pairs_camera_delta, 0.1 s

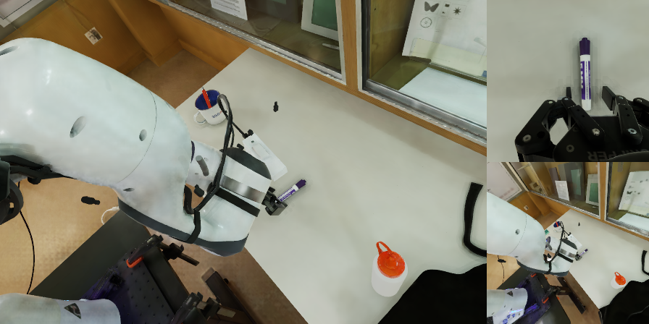R 90 99 763, 59 30 75, 48 62 -62, 54. Camera 700, -33 -53 -78

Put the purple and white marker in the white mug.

position x=-1 y=-1 z=-1 rotation rx=-0.1 ry=+0.1 rz=-0.2 grip=-4
